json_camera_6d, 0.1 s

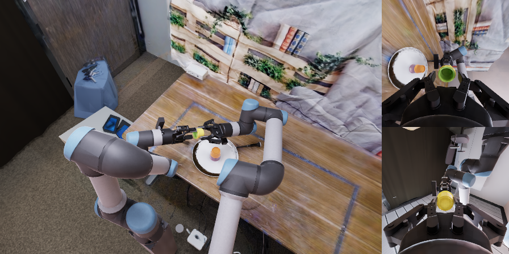R 52 29 1191, -92 10 -37, 27 86 -44, 41. L 5 31 1171, 92 -9 37, 28 -50 -82, 62. Camera 1262, 0 -55 -83
{"right": {"position": [0.052, 0.029, 1.191], "rotation": [-0.274, 0.509, 0.816, 0.270, 0.855, -0.442], "gripper": 0.041}, "left": {"position": [0.005, 0.031, 1.171], "rotation": [-0.264, -0.858, 0.440, 0.276, -0.504, -0.818], "gripper": 0.062}}

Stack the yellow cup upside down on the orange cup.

{"right": {"position": [0.052, 0.030, 1.191], "rotation": [-0.274, 0.509, 0.816, 0.270, 0.855, -0.443], "gripper": 0.002}, "left": {"position": [0.005, 0.031, 1.171], "rotation": [-0.263, -0.859, 0.440, 0.276, -0.504, -0.818], "gripper": 0.057}}
